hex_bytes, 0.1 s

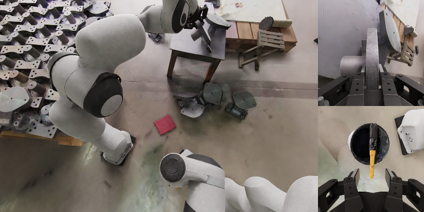R 107 682 -105, 23 95 -21, 70 -31 -65, 47. L 211 489 637, 57 75 34, 75 -64 16, 19. Camera 960, 0 94 34, 100 0 0

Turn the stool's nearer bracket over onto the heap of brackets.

80080080080080080073C81A7D77BC7F6801800FFF
